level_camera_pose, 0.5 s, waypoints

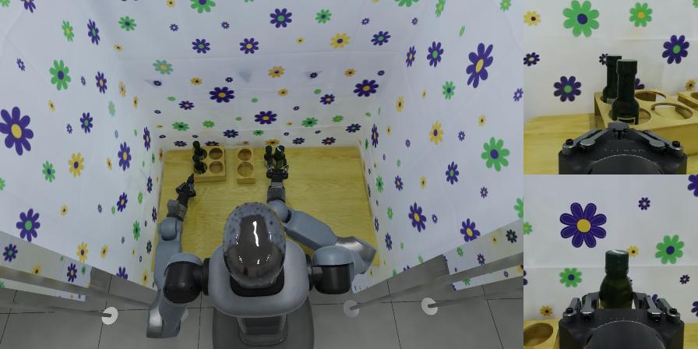R 58 1197 697, 7 21 98, 100 0 -7, 47. L -341 1314 670, 18 21 96, 98 0 -18, 0. Camera 1382, -1 89 45, 100 1 0
R515799424507521598600500493047 L415828418518521596598500482000

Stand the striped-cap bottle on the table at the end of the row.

R536810439509521597600500491003 L415831417518524595598500482000
